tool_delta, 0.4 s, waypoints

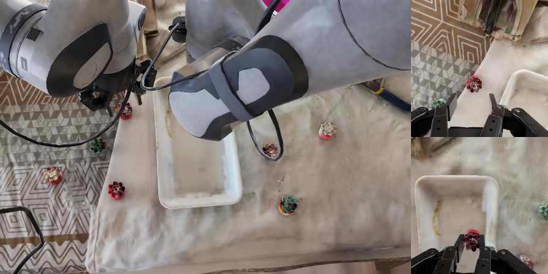R 27 783 396, 0 100 0, 99 0 11, 28. L -137 786 411, 0 100 0, 90 0 43, 54. Camera 849, 2 92 40, 100 -2 0

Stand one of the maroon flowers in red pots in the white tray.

R499498500500500500490 L500500500500500500499
